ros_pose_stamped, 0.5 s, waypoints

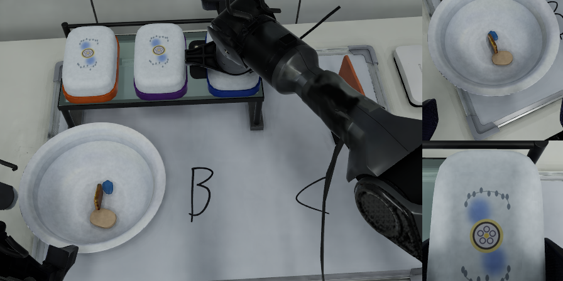R 511 -44 124, 48 0 -88, -1 -100 0, 83. L 214 215 179, 51 -21 -83, -38 -93 0, 100. Camera 2 7 729, 52 -2 -85, -5 -100 -1
right_pose: {position: {x: 0.5108, y: -0.0444, z: 0.1235}, orientation: {x: 0.968, y: -0.003, z: 0.250, w: 0.002}}
right_gripper: {position: 0.0833}
left_pose: {position: {x: 0.2138, y: 0.2147, z: 0.1792}, orientation: {x: 0.939, y: -0.184, z: 0.284, w: 0.057}}
left_gripper: {position: 0.1000}

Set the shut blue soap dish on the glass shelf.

right_pose: {position: {x: 0.5123, y: -0.0409, z: 0.1223}, orientation: {x: 0.968, y: 0.000, z: 0.250, w: -0.002}}
right_gripper: {position: 0.0781}
left_pose: {position: {x: 0.2138, y: 0.2146, z: 0.1791}, orientation: {x: 0.939, y: -0.184, z: 0.284, w: 0.057}}
left_gripper: {position: 0.1002}
